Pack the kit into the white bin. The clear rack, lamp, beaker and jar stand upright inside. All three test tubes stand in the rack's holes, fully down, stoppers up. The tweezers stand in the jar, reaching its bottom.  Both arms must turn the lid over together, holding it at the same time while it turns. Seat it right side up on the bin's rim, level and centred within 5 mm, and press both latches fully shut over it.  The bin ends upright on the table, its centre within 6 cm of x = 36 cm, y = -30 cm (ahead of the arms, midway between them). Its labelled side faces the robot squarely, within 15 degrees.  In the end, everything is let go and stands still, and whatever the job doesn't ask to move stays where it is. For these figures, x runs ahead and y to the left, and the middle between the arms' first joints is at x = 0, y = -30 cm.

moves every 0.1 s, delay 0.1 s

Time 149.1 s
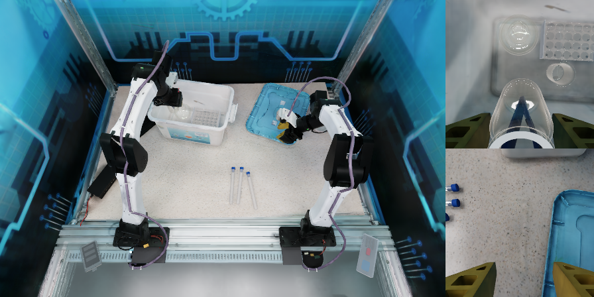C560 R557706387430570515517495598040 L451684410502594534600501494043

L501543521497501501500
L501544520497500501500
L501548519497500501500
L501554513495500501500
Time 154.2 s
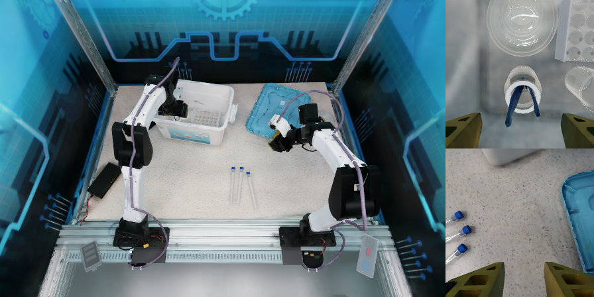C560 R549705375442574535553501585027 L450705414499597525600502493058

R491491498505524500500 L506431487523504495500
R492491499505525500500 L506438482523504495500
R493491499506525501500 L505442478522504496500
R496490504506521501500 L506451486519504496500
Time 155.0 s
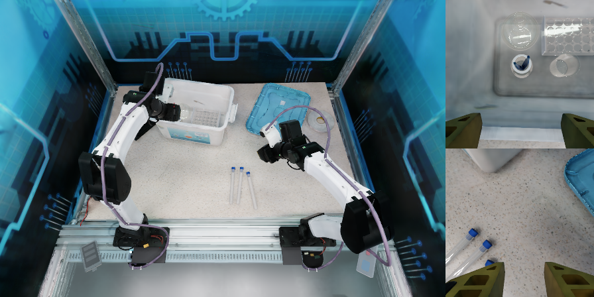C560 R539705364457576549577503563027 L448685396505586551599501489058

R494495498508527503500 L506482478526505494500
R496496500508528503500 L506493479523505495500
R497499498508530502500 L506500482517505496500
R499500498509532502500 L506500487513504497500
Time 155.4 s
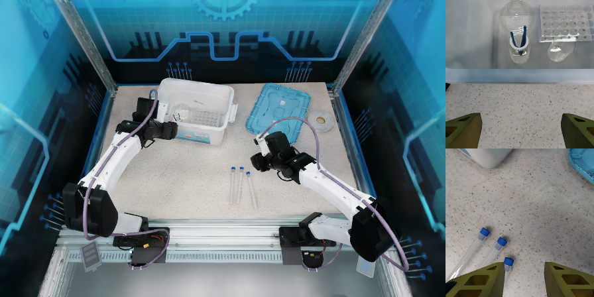C560 R534708357466576555587503550027 L446689383508579561599501487058

R502499500509529502500 L507496492511503497500
R505500502509528501500 L508494495511503497500
R507501503509528501500 L508492498512503497500
R502506501508523500500 L507492500513503496500
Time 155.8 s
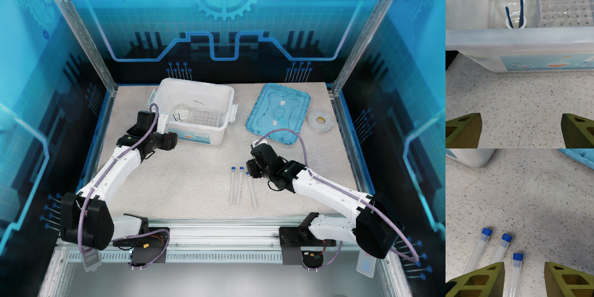C560 R531710352478576561595502532027 L446696378509577563599501485058

R499510500507519500500 L507491501513503496500
R497511502507514500500 L507491502513503496500
R495510504507510501500 L508491502514504496500
R495508507507507502500 L507493500512504497500
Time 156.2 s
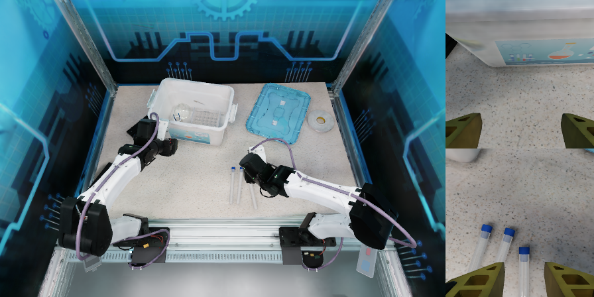C560 R528715349486576563598500522027 L445701375509575565599501485058

R495506509508506502500 L507494499510504497500
R495504509508505502500 L507492499509503497500
R496500509508504502500 L508487502509503497500
R500500508507504501500 L508484503508503497500
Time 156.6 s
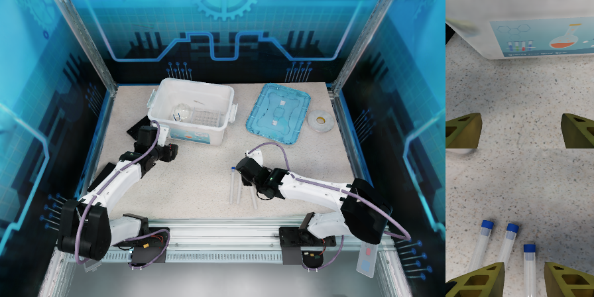C560 R527719348486576563598500521027 L445706372510575566599501484058

R502501507507504500500 L508482504507502497500
R504504506506504498500 L507483503507502497500
R505505505505503497500 L507484502506502497500
R505504505505503497500 L507485501505502497500
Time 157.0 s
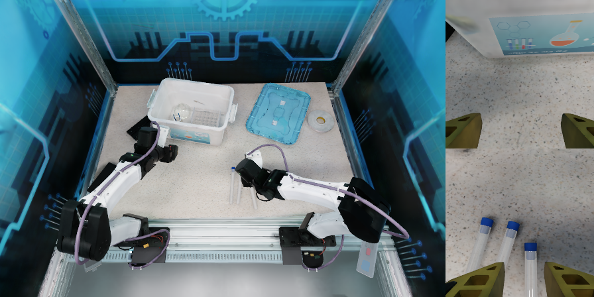C560 R527721348487577563598500521027 L445706372510574566599501484058

R505504505505503497500 L506486500505502497500
R504504505505503498500 L506487500505502498500
R503502506506503498500 L506487500505502498500
R502499506506503499500 L506487500504502498500
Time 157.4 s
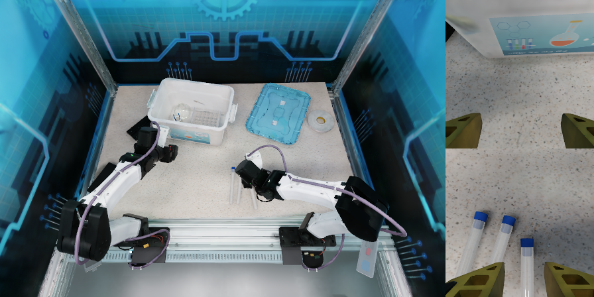C560 R527723347488578562598498521027 L445706372510574566599501484058

R502497507507503499500 L506486500505502498500
R502496508507503500500 L506486500505502498500
R502496508507503500500 L506488500504502498500
R502496508507503499500 L504493500502501498500
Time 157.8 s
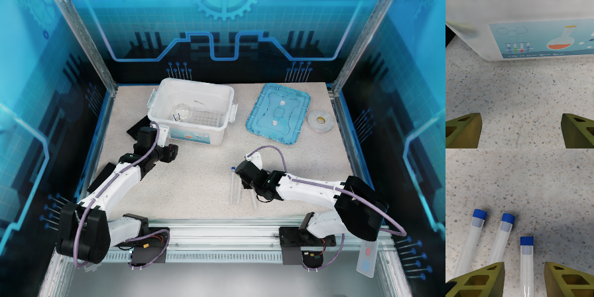C560 R527723347488578562598498521027 L446704372511573568599501483058

R502496507506503499500 L503497501
R501497506505502499500 L502498501
R502498504503502500500 L501498501
R502499502 L501498501
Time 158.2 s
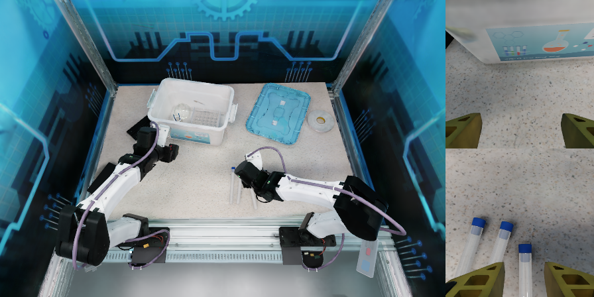C560 R528722348490575566598496519027 L446703372512572568598500482058

L500498501
L500498501
L500498501
hold
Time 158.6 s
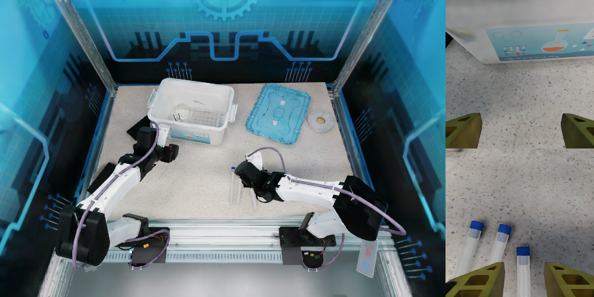C560 R528722349490574567598496518027 L446703372512572568598500482058

L500498501
L500498501
L500498501
R495509497495497501500
R490517494490495503500 L500498501
R491526494487495502500
R492531494485495501500
R496528497487497500500
R497524499489498500500
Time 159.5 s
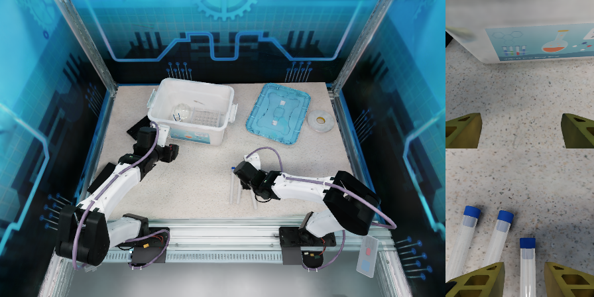C560 R527729347490581558598497520027 L446703372512572568598500482058

R497517501492498500500
R498512502494499500500
R497507502496498500500
R496503502498498501500
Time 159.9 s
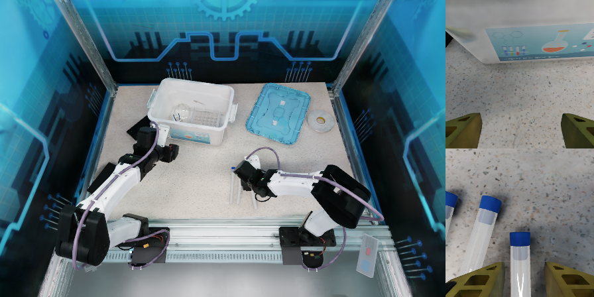C560 R529735347493585553598496519027 L446703372512572568598500482058

R495501502
R495500502
R496501502
R496501501498498500500
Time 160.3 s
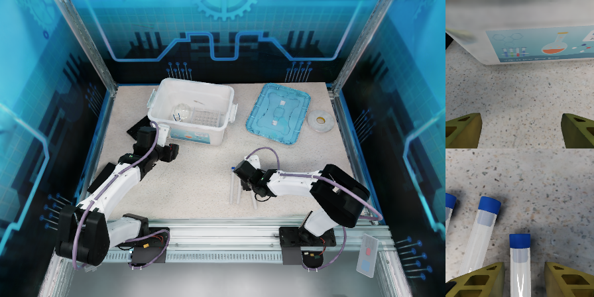C560 R529736348493585553598496519027 L446703372513572569598500482058

R496501501498498500495
R496500501498498500495
R497500500498499500490
R499500500499499500490
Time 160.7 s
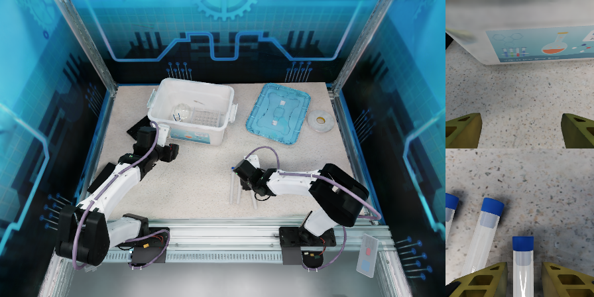C560 R528736348492585552598497520021 L446703372513572569598500482058

R500500499499500500490
R501500499499500500493
R501500499499500500495
R501500499500500500495
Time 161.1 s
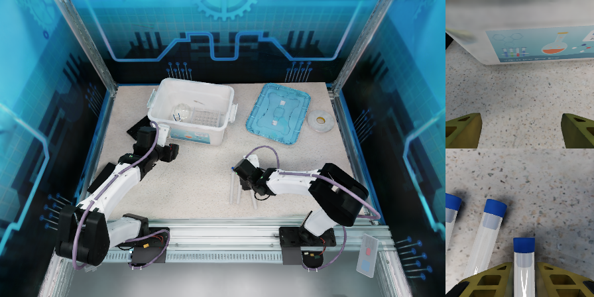C560 R528736348492585551598497521014 L446703372513572569598500482058

R505498496498500497505
R508496493497500496500
R508487493497500496500
R508480494498500497500
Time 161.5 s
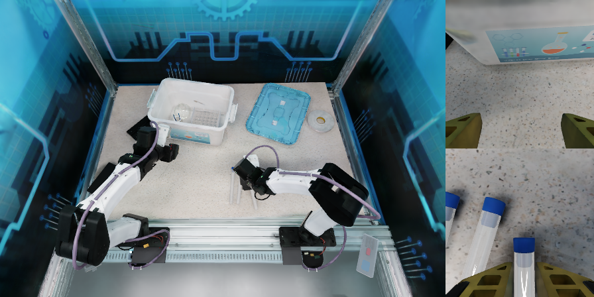C560 R528736348493586550598496521014 L446703372513572569598500482058

R504472497
R499468501502501501500
R496471505504501503500
R495475505504501504500
